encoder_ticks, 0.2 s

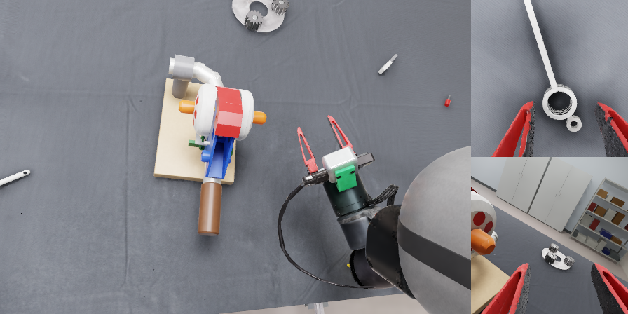R joints -14 148 -36 -146 -88 45, 360 -78 214, 97 26 1, 22 -87 44, 44. L joints -22 134 -122 16 59 -54, 540 538 26, 21 14 -97, 59 -81 1, 44. Camera 153 198 700, 31 -25 -92, -10 -97 24
1884,3731,1637,391,1045,2565,44,1800,3573,660,2234,2724,1432,44

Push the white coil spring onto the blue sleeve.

1884,3731,1637,391,1045,2565,45,1803,3578,651,2230,2721,1434,45
